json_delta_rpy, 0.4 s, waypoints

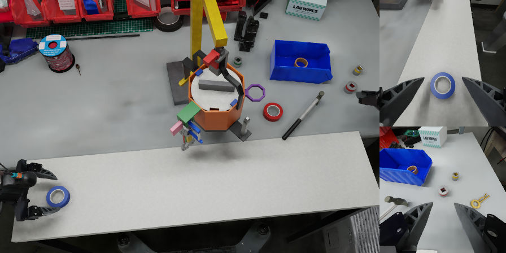R 563 -506 72, 64 7 -76, 0 -100 -9, 41. L 344 385 41, 8 -58 -81, -99 -14 0, 76. Camera 94 51 899, 44 -4 -90, -8 -100 0

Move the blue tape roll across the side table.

{"right": {"position": {"x": 9.0, "y": -49.5, "z": -3.2}, "rotation": {"roll": -2.8, "pitch": 2.3, "yaw": -6.3}, "grip": 0.56}, "left": {"position": {"x": -2.1, "y": 2.9, "z": -20.7}, "rotation": {"roll": -0.2, "pitch": 0.7, "yaw": -0.6}}}
